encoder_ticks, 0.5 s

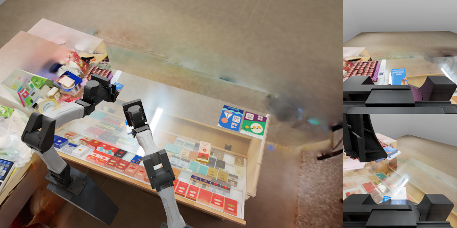R joints 47 133 100 3 2 0, 430 150 66, 61 61 -50, 72 -70 1, 45. L joints 0 96 58 15 0 0, 484 306 132, 92 0 -40, 0 -100 1, 49. Camera -100 -317 1223, 47 22 -86, 42 -91 0
2582,3556,3182,2082,2066,2049,45,2053,3144,2703,2221,2051,2044,49

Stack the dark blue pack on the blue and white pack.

2643,3512,3106,2151,2176,2121,39,2053,3144,2703,2221,2051,2044,43
